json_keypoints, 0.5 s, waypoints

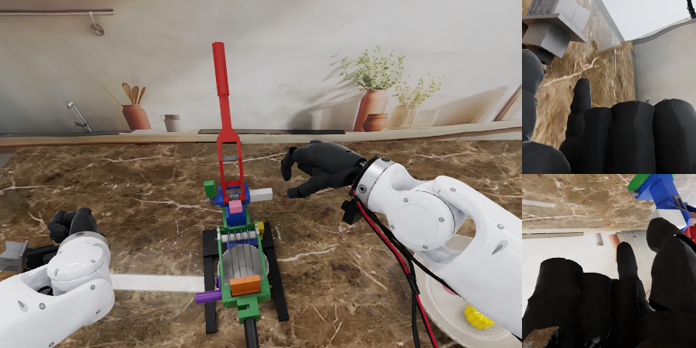R 531 -62 204, -11 87 -48, -99 -13 -2, 23, tips 6 -132 198, 16 -158 187, -25 -133 94, -8 -135 88, 8 -125 80. L 477 424 69, -12 81 -58, 99 15 1, 37, tips -15 125 202, -2 169 194, -23 131 94, -13 128 84, 4 124 76. Camera 160 -10 625, 69 0 -73, 0 -100 0
{"right": {"points": [544.1, -166.6, 261.7, 552.3, -59.1, 204.8, 510.1, -64.8, 204.1], "thumb": [6.3, -132.2, 198.1], "index": [16.0, -158.2, 187.5], "middle": [-25.5, -133.3, 93.9], "ring": [-7.9, -135.4, 87.9], "little": [8.1, -124.8, 79.8]}, "left": {"points": [491.4, 327.2, 138.7, 504.9, 428.4, 69.6, 448.5, 419.6, 69.2], "thumb": [-14.6, 124.9, 201.5], "index": [-2.4, 168.6, 193.7], "middle": [-22.7, 130.7, 94.1], "ring": [-13.1, 128.4, 84.4], "little": [4.4, 123.6, 75.9]}}

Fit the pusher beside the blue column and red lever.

{"right": {"points": [544.0, -166.4, 261.8, 553.3, -58.8, 204.9, 508.8, -64.7, 204.1], "thumb": [6.7, -132.3, 197.9], "index": [16.2, -157.6, 187.1], "little": [8.3, -124.7, 79.9]}, "left": {"points": [485.2, 376.8, 97.9, 499.1, 482.8, 35.7, 440.0, 473.6, 35.6], "thumb": [-14.4, 125.0, 201.5], "index": [-2.3, 168.4, 193.6]}}
